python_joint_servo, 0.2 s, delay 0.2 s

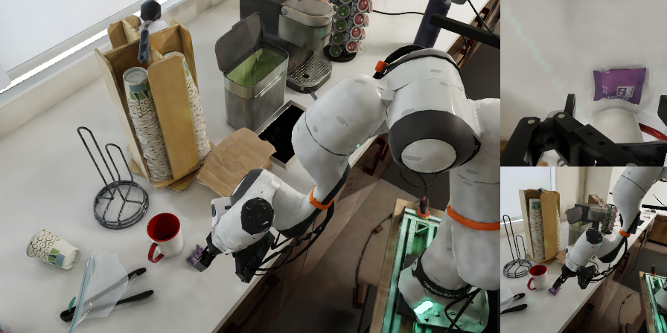R joints 6 22 2 -131 -80 171 94, 562 132 60, 43 -7 -90, 15 99 0, 81. Camera 278 530 1026, 23 -57 -79, -93 -38 0
arm.servo_j([0.103, 0.377, 0.038, -2.289, -1.392, 2.986, 1.633])
arm.gripper.move(0.081)

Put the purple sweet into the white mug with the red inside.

arm.servo_j([0.104, 0.399, 0.052, -2.272, -1.364, 2.992, 1.592])
